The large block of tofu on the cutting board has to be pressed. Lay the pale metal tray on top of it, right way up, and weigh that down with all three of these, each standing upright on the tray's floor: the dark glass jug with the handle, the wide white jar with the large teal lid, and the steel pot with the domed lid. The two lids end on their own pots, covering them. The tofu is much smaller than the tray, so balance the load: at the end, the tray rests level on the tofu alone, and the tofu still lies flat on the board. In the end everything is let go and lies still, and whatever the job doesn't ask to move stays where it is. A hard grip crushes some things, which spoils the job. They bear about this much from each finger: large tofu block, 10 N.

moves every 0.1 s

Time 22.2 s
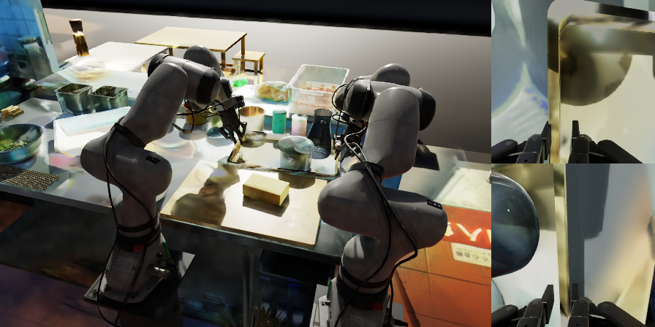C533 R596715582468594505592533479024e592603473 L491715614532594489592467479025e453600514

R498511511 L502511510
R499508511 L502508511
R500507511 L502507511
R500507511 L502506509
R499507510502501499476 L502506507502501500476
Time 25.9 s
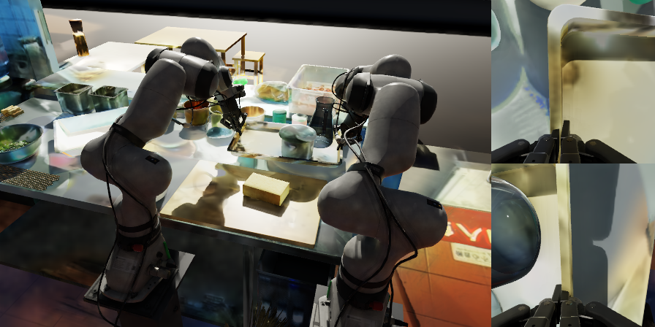C533 R595703584469595507592532479005e590598471 L492703616532594491592467478006e452595512

R501502502 L499501504
R501503502 L498501503
R500502501 L498500502
L498500502
L498499501
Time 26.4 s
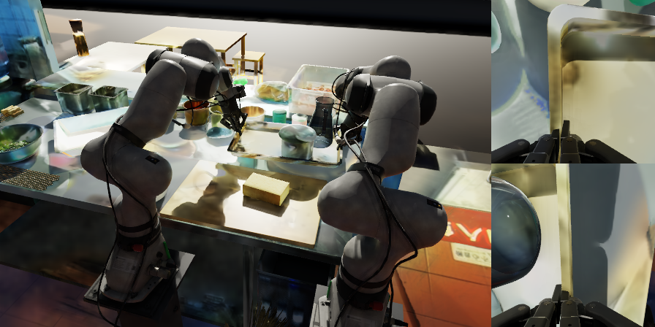C533 R595704585469595507592532479005e590598471 L492704617531594491592467478006e452596513

L498499501
hold
R501500498
R501500498
R501500498
R498493490499501500495 L496492494
R494486482 L493485488500501500495
R488477468499503500495 L488476477500502500495
R482468454499503499495 L484467466500503500495
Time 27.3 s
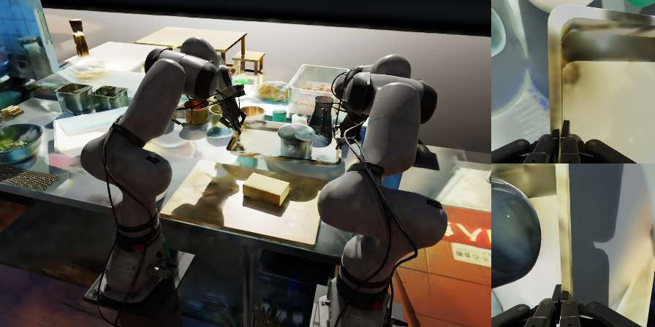C533 R594702584468594508592533478005e590596470 L491701617531595491592468478006e451594512

R479467442499504499495 L481468458500504499495
R478470435499505499495 L481472452500505499495
R479477433498505499495 L483479451500505499495
R480485430498505498495 L484487450499506499495
R480490429498506498495 L485492450500506499495
